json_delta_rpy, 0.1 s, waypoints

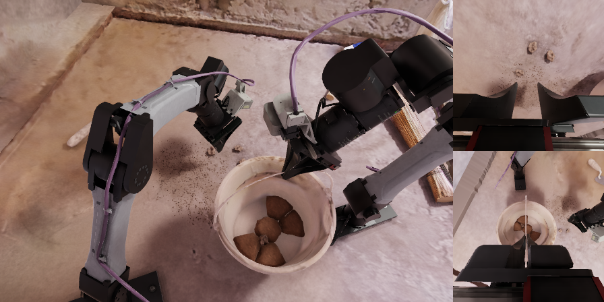R 23 -72 321, 7 74 -67, 100 -8 2, 2. L 309 -32 77, 6 -36 -93, -96 -29 5, 47. Camera -210 120 771, 56 -20 -81, -34 -94 0

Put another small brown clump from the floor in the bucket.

{"right": {"position": {"x": -0.4, "y": -0.4, "z": -0.4}, "rotation": {"roll": 0.0, "pitch": -0.1, "yaw": 0.1}, "grip": 0.00}, "left": {"position": {"x": 18.7, "y": 4.8, "z": -30.6}, "rotation": {"roll": 1.0, "pitch": -1.6, "yaw": -0.6}, "grip": 0.55}}
